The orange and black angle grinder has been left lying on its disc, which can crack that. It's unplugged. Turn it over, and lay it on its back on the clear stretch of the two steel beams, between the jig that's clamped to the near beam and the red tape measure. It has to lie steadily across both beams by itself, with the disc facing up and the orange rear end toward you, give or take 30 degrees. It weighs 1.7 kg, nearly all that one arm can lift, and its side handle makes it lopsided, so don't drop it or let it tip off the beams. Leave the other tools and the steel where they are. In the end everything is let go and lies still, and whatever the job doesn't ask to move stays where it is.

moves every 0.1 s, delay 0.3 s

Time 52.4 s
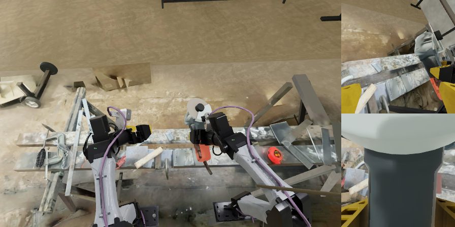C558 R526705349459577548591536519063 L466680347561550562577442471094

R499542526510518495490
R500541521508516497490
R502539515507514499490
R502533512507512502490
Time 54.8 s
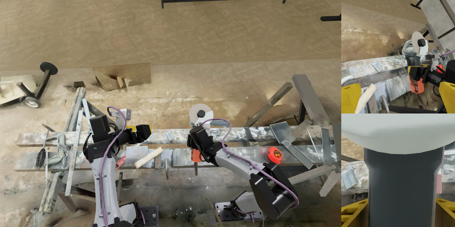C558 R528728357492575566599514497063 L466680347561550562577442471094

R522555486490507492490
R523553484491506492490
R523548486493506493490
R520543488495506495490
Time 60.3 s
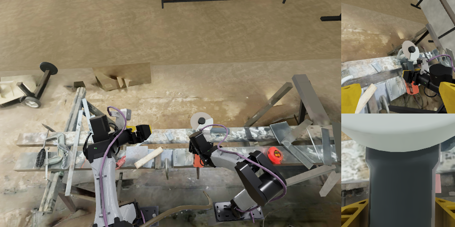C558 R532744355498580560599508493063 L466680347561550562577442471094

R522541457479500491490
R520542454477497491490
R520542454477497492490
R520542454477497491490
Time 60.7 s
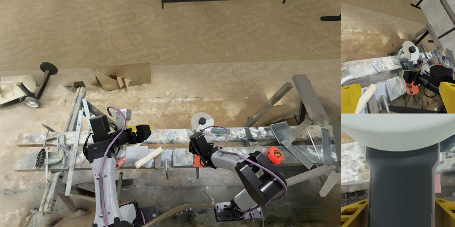C558 R532744355497579562599510491063 L466680347561550562577442471094

R519542454477497492490
R519542453477497492490
R520542454477497492490
R519542453477497492490
R519542453477497492490
R519542453477497492490
R519542454477497492490
R519542454477497492490
R519541454477497492490
R519541454477497492490
R519541454477497492490
R518541453477497492490
R517538455478497492533
R517534456478498493533
R517523452478498493528
R513507453481498493500
R510487449483499494500
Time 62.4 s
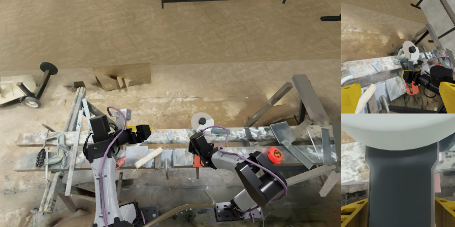C558 R532745354498579561599510491079 L466680347561550562577442471094

R509476446483499493500
R511469445482500491500
R515466444482501489500
R518469442481501487500
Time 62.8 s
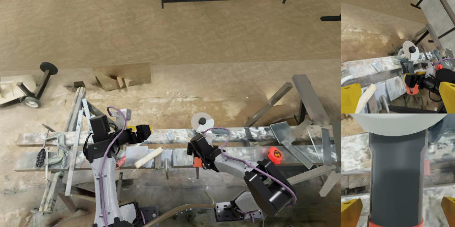C558 R532738348497580560599510492093 L466680347561550562577442471094

R522471440480502486500
R525491449480502485500
R527509459480502485500
R528525467481502485500
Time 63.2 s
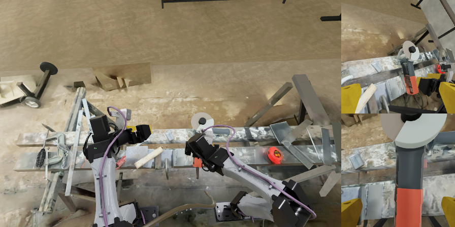C558 R528717341493578562599513494093 L466680347561550562577442471094

R523526471482501487500
R519523474484501489500
R518522476485500489500
R517522477485500489500
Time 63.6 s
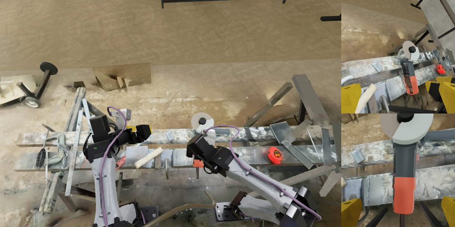C558 R530711336497581559599510492093 L466680347561550562577442471094

R516521477485500490500
R516521477485500490500
R516521477485499490500
R516521477486499490500
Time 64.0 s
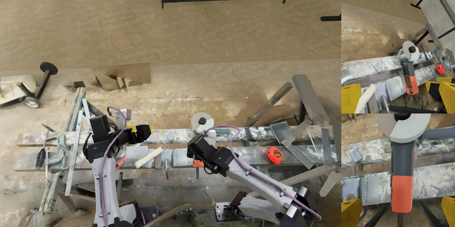C558 R531712336498581559599509491093 L466680347561550562577442471094

R515521477486499490500
R516521477486499490500
R516521478486499490500
R515521477486499490500
R515521477486499490500
R515521477486499490500
R516521478485499490500
R516521478485499490500
R515520478486499490500
R514519479487499491500
R514519480487499491500
R513519480487499492500
R513519480487499492500
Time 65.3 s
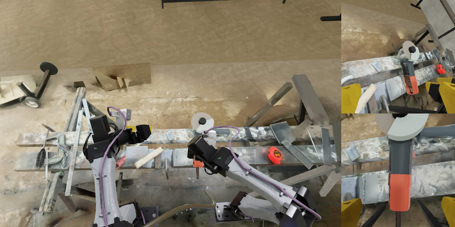C558 R532712335499582557599507491093 L466680347561550562577442471094

R513519480487499492500
R513518480487499492500
R513519480487499492500
R513517481488499492500
R512516482489500493500
R511516482489500493500
R511516483489499493500
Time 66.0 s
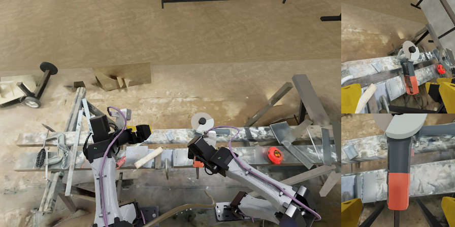C558 R532713334500583556599506491093 L466680347561550562577442471094

R511516483489499493500
R511515483489499493500
R511515483489499493500
R511515483489499493500
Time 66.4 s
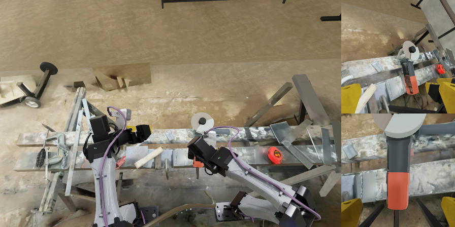C558 R532713334501583556599506491093 L466680347561550562577442471094

R511515483489499493500
R511515483489499493500
R510513484490499494500
R509509487493500495500
R507506490495500496500
R506505493496500497500
R506504493497500497500
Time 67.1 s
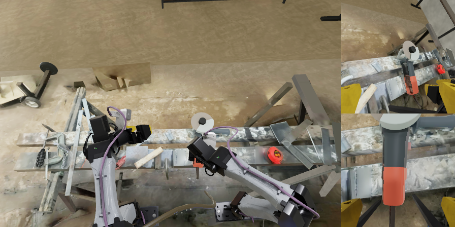C558 R533716332503586551600502491093 L466680347561550562577442471094

R505504494497500498500
R505504494497500498500
R505504494497500498500
R506504494497500497500
R506504494497500497500
R505503495497500498500
R504503496498500498500
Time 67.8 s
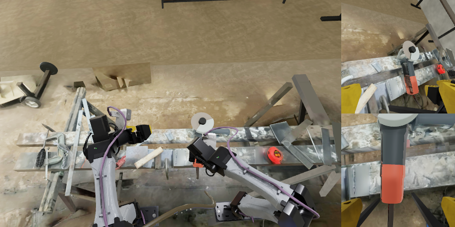C558 R534716331504586550600501491093 L466680347561550562577442471094

R504503496
R504503496
R504503496
R504503496
R504503496
R504503496
R504503496
R504502496
R503502497
R502501498
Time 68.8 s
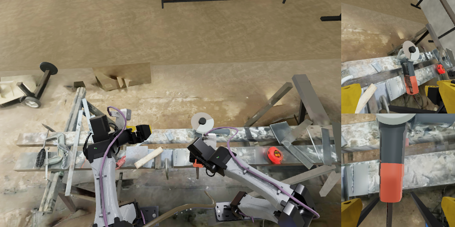C558 R534716331504587549600500491093 L466680347561550562577442471094

R502501499
hold
hold
hold
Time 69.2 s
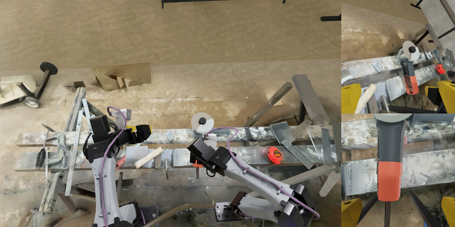C558 R535717330505587548600499491093 L466680347561550562577442471094

hold
hold
hold
hold
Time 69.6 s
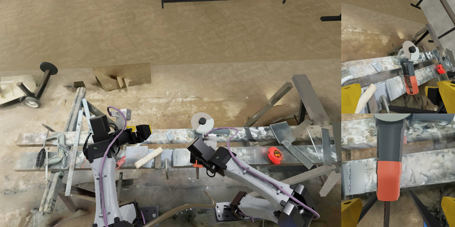C558 R535717330506587548600499491093 L466680347561550562577442471094

done
